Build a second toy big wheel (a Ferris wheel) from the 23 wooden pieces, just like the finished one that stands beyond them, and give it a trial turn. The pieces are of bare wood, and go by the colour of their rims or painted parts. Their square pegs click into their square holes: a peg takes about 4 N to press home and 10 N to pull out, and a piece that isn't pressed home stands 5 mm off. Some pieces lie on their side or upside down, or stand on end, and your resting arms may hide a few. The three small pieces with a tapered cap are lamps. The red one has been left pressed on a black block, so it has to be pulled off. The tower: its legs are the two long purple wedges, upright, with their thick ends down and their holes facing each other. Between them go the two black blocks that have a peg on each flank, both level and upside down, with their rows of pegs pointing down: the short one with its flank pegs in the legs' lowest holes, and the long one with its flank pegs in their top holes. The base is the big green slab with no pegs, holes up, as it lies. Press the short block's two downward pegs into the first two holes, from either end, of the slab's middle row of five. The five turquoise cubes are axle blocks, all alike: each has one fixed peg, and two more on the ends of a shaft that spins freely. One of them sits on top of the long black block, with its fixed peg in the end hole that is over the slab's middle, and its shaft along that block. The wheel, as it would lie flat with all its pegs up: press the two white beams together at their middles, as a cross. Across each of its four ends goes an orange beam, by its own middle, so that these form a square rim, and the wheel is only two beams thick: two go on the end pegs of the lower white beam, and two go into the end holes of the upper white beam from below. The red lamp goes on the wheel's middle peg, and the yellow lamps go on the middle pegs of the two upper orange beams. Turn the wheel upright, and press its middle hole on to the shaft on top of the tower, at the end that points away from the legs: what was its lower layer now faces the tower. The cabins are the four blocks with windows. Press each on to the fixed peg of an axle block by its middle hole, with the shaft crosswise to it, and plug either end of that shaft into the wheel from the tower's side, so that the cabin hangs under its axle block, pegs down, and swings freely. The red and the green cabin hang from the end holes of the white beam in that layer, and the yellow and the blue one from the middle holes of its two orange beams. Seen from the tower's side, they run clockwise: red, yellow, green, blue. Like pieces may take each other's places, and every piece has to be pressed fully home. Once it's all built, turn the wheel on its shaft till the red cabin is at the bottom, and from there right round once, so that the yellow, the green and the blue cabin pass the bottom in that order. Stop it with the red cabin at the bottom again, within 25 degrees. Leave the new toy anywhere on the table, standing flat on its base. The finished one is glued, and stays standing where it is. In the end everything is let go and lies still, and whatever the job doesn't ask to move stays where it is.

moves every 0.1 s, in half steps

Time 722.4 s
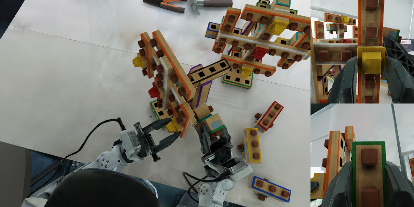C568 R527619284470425559588502547032e530650215 L511623283584464541543500410031e433648241

hold
R496500499
R493500497501498496490
R485500495501494494490 L502502502498500502490
R478500495501492494490 L502504502
R470502492500490492490 L504506501497500503490
R465502491502488491490 L505508503
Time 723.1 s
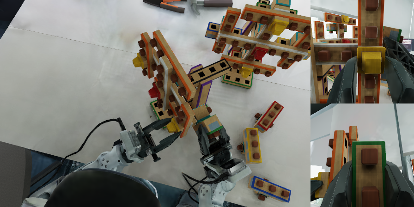C568 R526619284468425559588500547032e530649214 L511623283584464541543500410030e433648241

R465502491502488491490 L505508503497500505490
R466504493502488491490 L505508503
R468504495500486492490 L505510503
R474502495501490494490 L503508503
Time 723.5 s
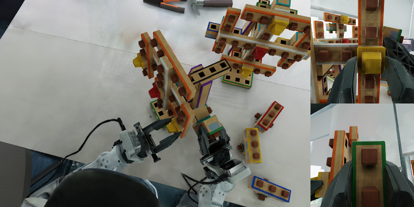C568 R526619283469425559588500547032e530649214 L511623283584465541543499410030e433648241

R481502498499492496490 L503506503498500502490
R485502499500494498490 L502506502
R492502500500496500490 L500504502500498502490
R497502503498498502490 L500502502
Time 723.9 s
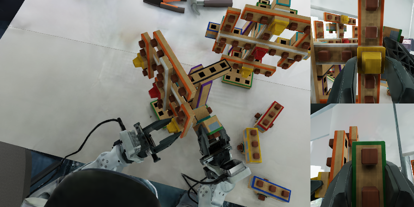C568 R526619283469425559588500547032e529649214 L511623283584465541543499410030e433648241

R498502502 L500502502500498500490
hold
hold
R496502501
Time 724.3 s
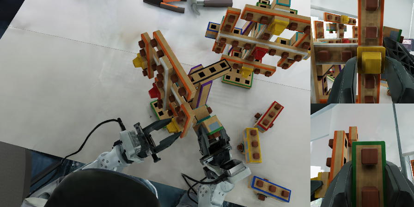C568 R526619283469425559588500547032e529650214 L511623283584465541543499410030e433648241

R496502501
R496502501
R496502501
R496502501
R496502501
R498502500500498500525
R498500500500498500525
R502502502498500502520
R509502504
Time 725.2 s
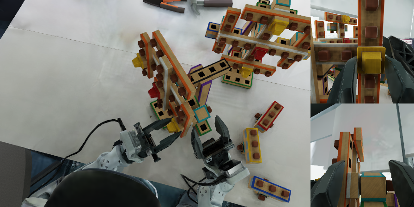C568 R525618283467425557587498549055e529650214 L511623283584465541544499410030e433648241

R511498495
R514496489
R515496486
R516496490
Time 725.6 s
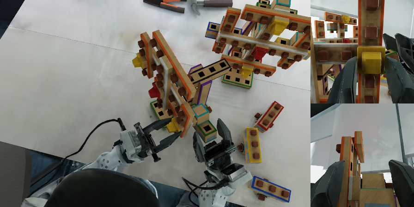C568 R526618280467425557587498549055e530649211 L511623283584465541544499410030e433648241

R516496490
R518496490
R518496490
R517496492
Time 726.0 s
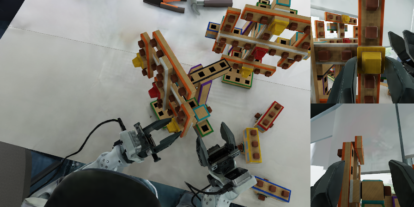C568 R527616278467425557587498549055e531649209 L511623283584465541544499410030e433649241

R514500497
R511502502
R509504504
R509504504
R509504504
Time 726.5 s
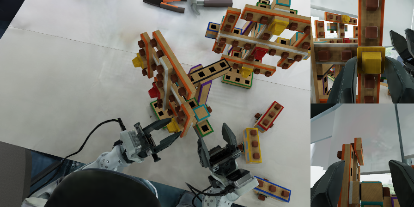C568 R528616278467425557587499548055e531649209 L511623283584465541544499410030e433649241

R507504503
R505504503
R504502501
hold
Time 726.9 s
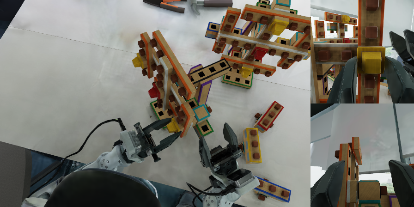C568 R529616278469425558588500548055e531648209 L511623283584465541544499410030e433648241

hold
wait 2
L500514500516500507490
L500528502530500514490
L499536504539500520490
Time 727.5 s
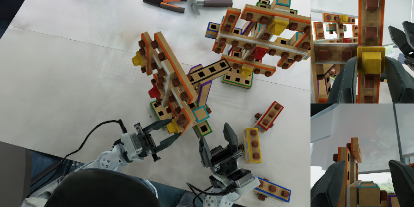C568 R529616278469425558588500548055e531648208 L511626283586465538544510411031e433648242

L497538505542500523490
L494538510544498523490
L494538511544498523490
L493536514544500523490
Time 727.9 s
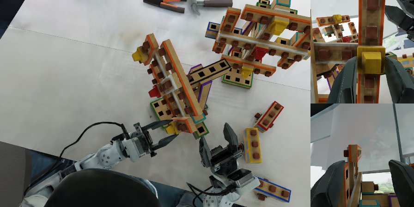C568 R529616278469425558588500548055e531648208 L511632284590468530541537417031e432647245

L491536516544500523490
L490536519544500521490
L490534519544500521490
L486532521544500523490
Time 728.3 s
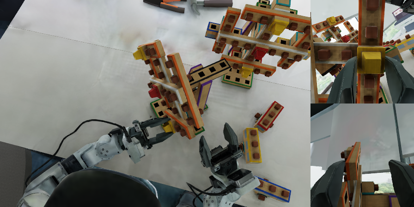C568 R529616278469425558588500548055e531648208 L509639287593473522535562430031e432646249

L487530523544500523490
L485528526544498523490
L484526528544498521490
L482524531544500523490
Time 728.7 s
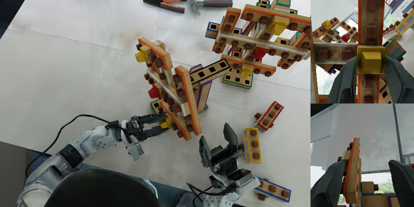C568 R529616278469425558588500548055e531648208 L507643291596480517526582449031e433644254

L483524533542500523490
L481520533542500523490
L481518535542498523490
L481516535540498522490
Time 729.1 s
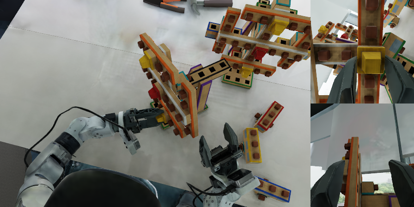C568 R529616278469425558588500548055e531648208 L505646296598487513516594469031e433641259

L482512531535498519490
L483510526528498516490
L488506519517500513490
L489504517515500511490
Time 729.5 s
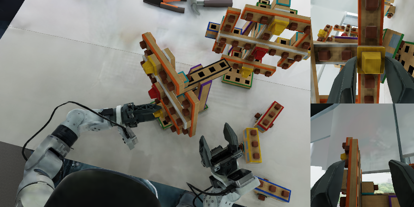C568 R529616278469425558588500548055e531648208 L503648299599493512508599486031e433638263

L489504517515498511490
L488504519519498512490
L486504521519498512490
L488504519517498513490
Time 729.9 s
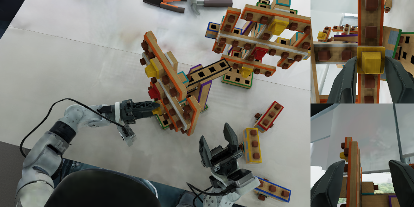C568 R529616278469425558588500548055e531648208 L502648302599497512504600496031e433637264

L491502514510498508490
L492502510505498505490
L493502508
L493502508
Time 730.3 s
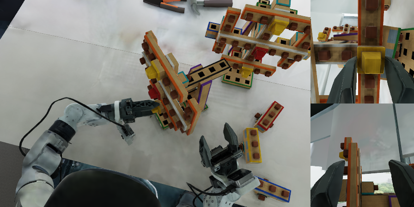C568 R529616278469425558588500548055e531648208 L502649302599498512503600499031e433637265

L493502508
L493502508
L495500505
L497502505
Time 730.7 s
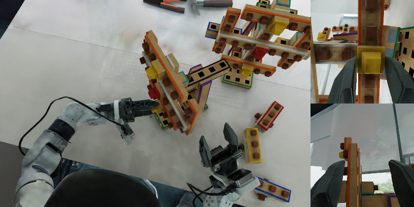C568 R529616278469425558588500548055e531648208 L502649303599498512502600499031e433636265

L497500503
L497500503
hold
hold
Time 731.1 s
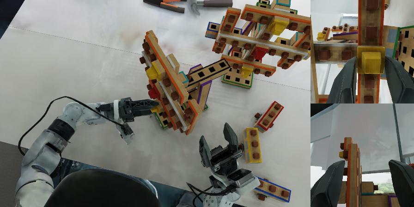C568 R529616278469425558588500548055e532648208 L501648303599499512501600500031e432636265

hold
R517510504487506495500 L498500502500500500526
R535520509471510490500 L500500500500500500526
R545524510462512488500 L500500500500500500521
R547524510462512488500 L503490497
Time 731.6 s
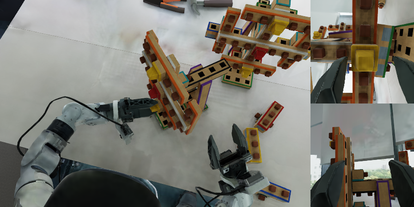C568 R535620279469438572590504542055e536645203 L501650303599502513499600499055e432636265

R549522510462514488500 L476488495
R552524511462514488500 L445490492
R534514507476510493500 L453492492
R532512505480510494500 L480470474501502496482
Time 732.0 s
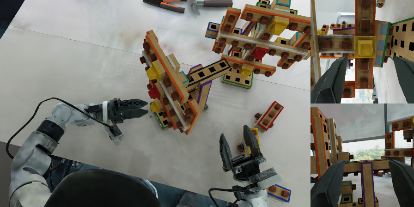C568 R542624280470456585593506536055e542640198 L494650302599502512498600499051e427634263

R536512504478512495500 L498448455501502496482
R538514506476510493500 L500436453503500495490
R538512506476510493500 L510426455503502493500
R540512505476510493500 L516426453503500493500
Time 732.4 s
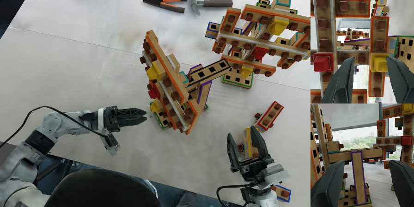C568 R548628281473471592595507530055e546637195 L494642293599502511499600499037e421634256

R540512503476512493500 L519424449501500494500
R530506504485510495500 L515444466
R531506503485508495500 L513444466
R535508502482510494500 L514444460
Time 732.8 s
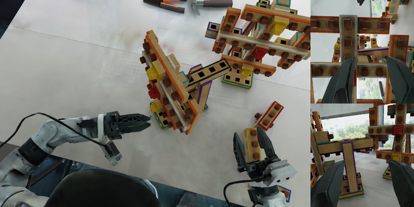C568 R552630282476484596597507525055e549633193 L496632285599500511500600499037e417632252

R542512503475512491500 L515434448
R531506501484508493500 L511450465
R540508503480510492500 L505472485
R550514505471514490500 L502492500
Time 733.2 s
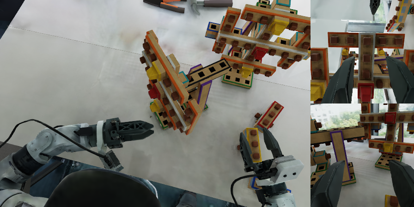C568 R556633282479495598598507521055e552629193 L498625280599499511501600499037e415631250

R559518505467516489500 L500498500
R552514505471514490500
R546508504478514493500
R537504502487510495500
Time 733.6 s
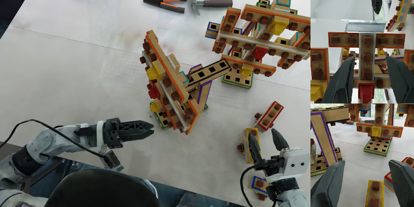C568 R563637283486517598599504514055e558622194 L498625280599499511501600499037e415631250

R533502501489510496500
R533500501489510494500
R533498503489508494500
R531498501490508494500
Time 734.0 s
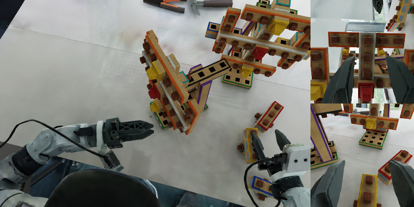C568 R566639283489526596599503511055e559619194 L498625280599499511501600499037e415631250

R533498501490508494500
R531494503492508493500
R529494502495508495500
R523490503499506496500
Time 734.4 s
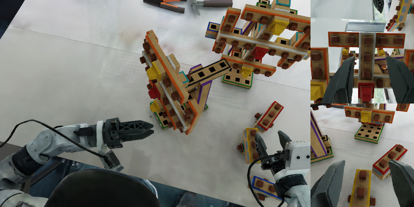C568 R569640283491531595600502508055e561617195 L498625280599499511501600499037e415631250

R519488502502506498500
R517486502503504497500
R515486503503504497500
R515486503
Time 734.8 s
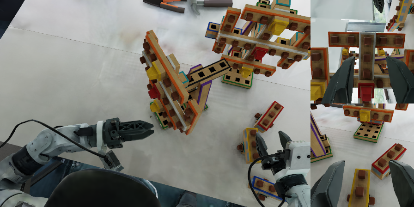C568 R569640283492532594600502508055e561617196 L498625280599499511501600499037e415631250

R515486503503504497500
R511488502
R506492501
R504496501
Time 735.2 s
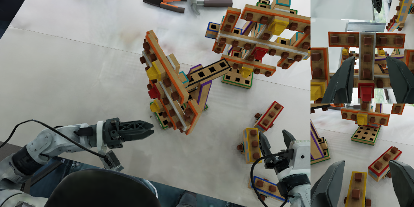C568 R571639283494531595600501506055e561617196 L498625280599499511501600499037e415631250

hold
hold
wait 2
L521500503502500500500
L541500507
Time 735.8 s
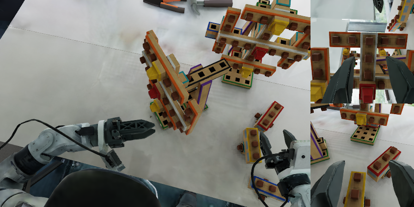C568 R571639283494531595600501506055e561617196 L499624280599498511502600499037e416632250

L538504506
L531512503
L530512504
L530508506502500502500
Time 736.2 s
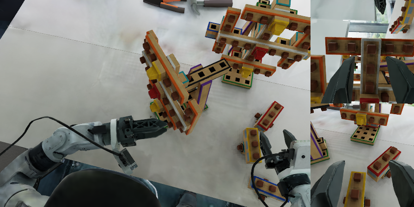C568 R571639283494531595600501506055e561617196 L506624281599497511503600500037e421636254

L522508505
L517508504
L517506502
L519504502
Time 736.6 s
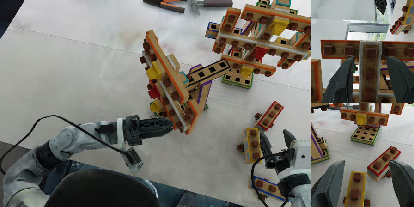C568 R571639283494531595600501506055e561617196 L509624281599497511503600500037e424637256

L519504502
L517504502
L513504503
L507504503
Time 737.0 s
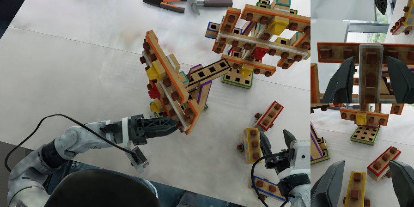C568 R571639283494531595600501506055e561617196 L512624282599498511502600500037e426638257

L504504501
L502504500502500502463
L502502500502500502463
L502502500502500502479
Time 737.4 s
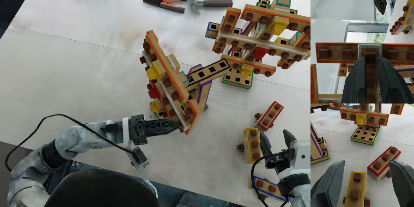C568 R571639283494531595600501506055e561617196 L512625282599498511502600500013e426638258

L502502500502500502488
L502500500500500502488
L502500500500500500488
hold
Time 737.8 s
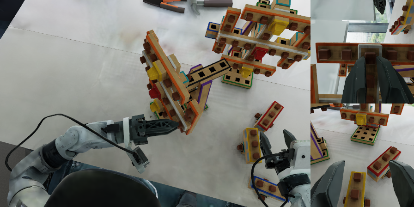C568 R571639283494531595600501506055e561616196 L512625282599498511501600501013e426638258

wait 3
R500500498500498498500e500498498
R500504490494492493500e501494496
R500506480489486486500e501486494
R503510469481480480500e502480491
R503514458474474477500e502474491
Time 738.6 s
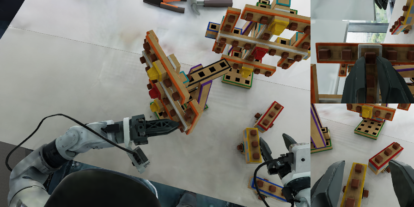C568 R570640279487539591598495516055e561614194 L512625282599498511502600501013e426638258

R507518447466470477500e502472491
R510518436460470476500e502468491
R515518427456470479500e502466491
R518514422455474481500e501466494
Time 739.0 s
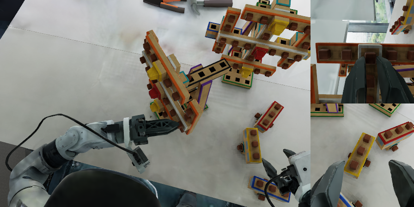C568 R571643269477559578593489535055e561609193 L512625282599498511502600501013e426638258

R522508421453478484500e501466496
R522502423454482488500e502468498
R521496428459486491500e500472500
R519494436464492494500e500478500
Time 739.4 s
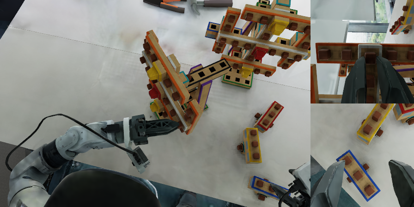C568 R573643256472579554586495551055e562603193 L512625282599498511502600501013e426638258

R516492451472494494500e500484500
R512494469483498496500e500490500
R511498483491502498500e500496498
R507500492
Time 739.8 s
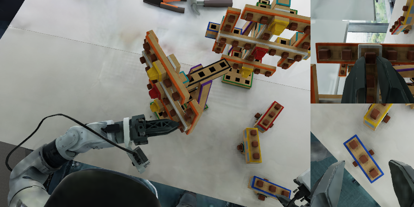C568 R574642250472586544584500554055e562601193 L512625282599498511502600501013e426638258

R507502494
R505502495
R505502495
R503502497
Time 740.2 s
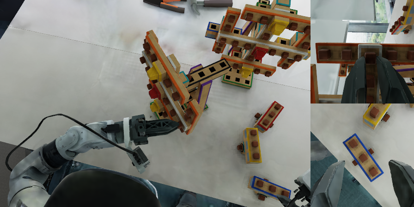C568 R575642250473586543584500554055e562600193 L512625282599498511502600501013e426638258

R503502497
hold
hold
hold
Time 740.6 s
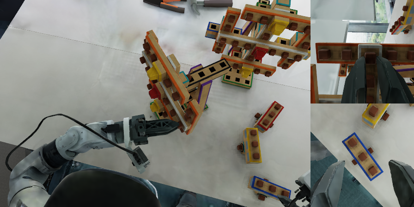C568 R575642249473586543585500553055e562600193 L512625282599498511502600501013e426638258

hold
R500508498495486495500
R500514498489472488500
R500516498486462483500
R500516500486458483500
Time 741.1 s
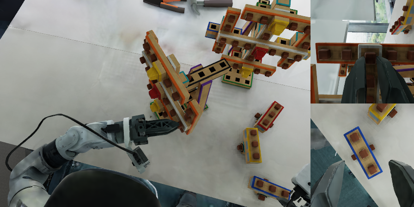C568 R575644249473590533575498566055e563599196 L512625282599498511502600501013e426638258

R500518500486460483500
R500518498486460483500
R500518498486460483500e506472527
R502518500486460483500e505470530
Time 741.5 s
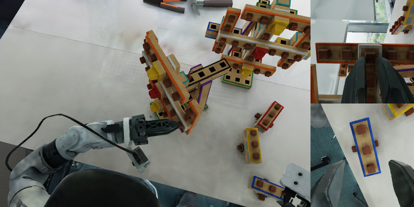C568 R576647248477596517556499583055e564595200 L512625282599498511502600501013e426638258

R500512502492474490500
R500510502493474489500
R502512500491470486500
R500510502492476490500
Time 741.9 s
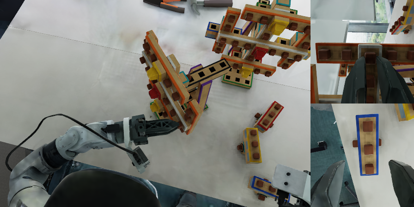C568 R576649248481598509543500590055e565592204 L512625282599498511502600501013e426638258

R500506500497488495500
hold
hold
R499498504
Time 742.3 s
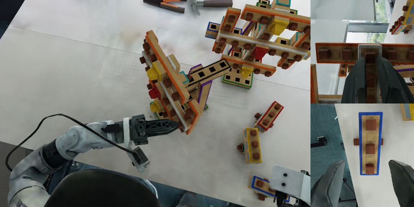C568 R576650248483598506538501592055e565592205 L512625282599498511502600501013e426638258

R499498504
R499498504
hold
R495520505
R491536506
R490536502
R491534498
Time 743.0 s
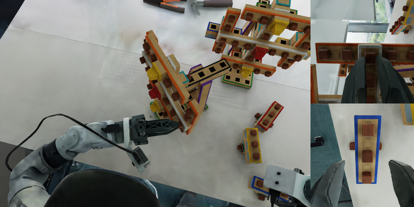C568 R575653249484598507537499593055e565591207 L512625282599498511502600501013e426638258

R491532498
R493530497
R497522497
R499518496
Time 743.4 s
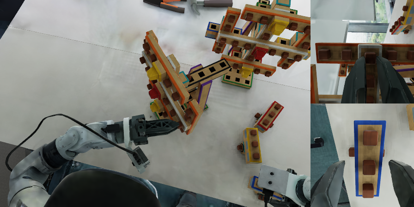C568 R574658250483598507537500593055e565589211 L512625282599498511502600501013e426638258

R499518496
R497518497
R499518496
R499518496
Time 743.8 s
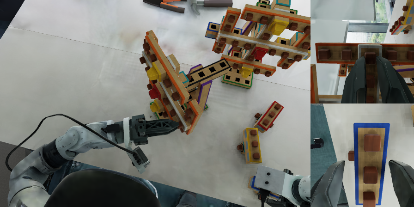C568 R573661250483598507536500593055e565587214 L512625282599498511502600501013e426638258

R501512496
R501506496
R503504497498502502460
R503502495498502502460
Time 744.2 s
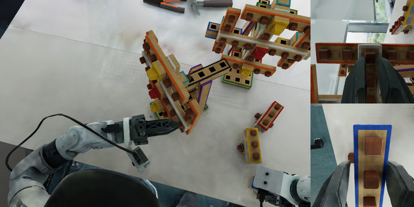C568 R573662250483598506536500593036e565587216 L512625282599498511502600501013e426638258

R503502495498504500460
R503502495500504500469
R501504494498500498469
R501502496498500500469
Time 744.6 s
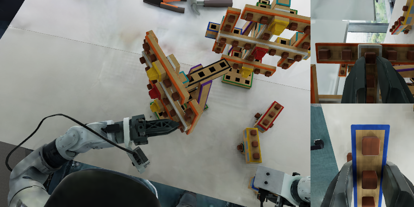C568 R573662250482598507538500593031e565587216 L512625282599498511502600501013e426638258

hold
hold
hold
hold
R498474500502502502490
